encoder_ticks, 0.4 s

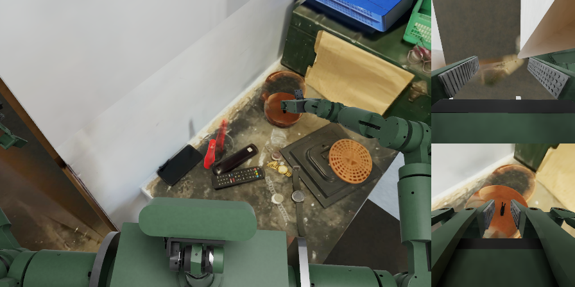R joints 6 84 103 51 2 4 -23, 750 -274 78, 66 13 -74, 19 -98 0, 31. L joints -22 49 -54 -96 -106 145 -24, 343 504 417, 30 -2 -95, -64 -74 -19, 85. Camera -123 -34 1145, 53 3 -85, 5 -100 0
2111,3002,3223,2634,2073,2095,1783,31,1792,2611,1432,959,841,3700,1776,85

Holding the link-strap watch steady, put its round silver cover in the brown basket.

2140,3007,3212,2642,2078,2114,1791,44,1792,2611,1432,959,841,3700,1776,85
